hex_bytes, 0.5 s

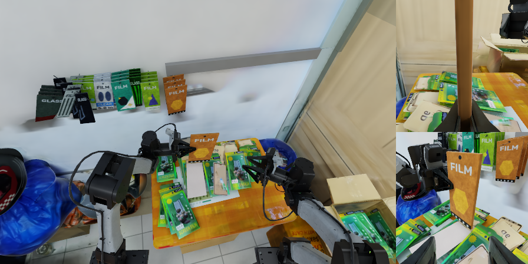R 208 648 380, -86 9 50, 51 11 85, 47. L -7 689 477, 100 0 8, 8 -7 -99, 8. Camera 869, 2 77 63, 100 -2 0

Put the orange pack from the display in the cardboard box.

7C87B1908A0688470488A82F9AF9016FA81E809FAF
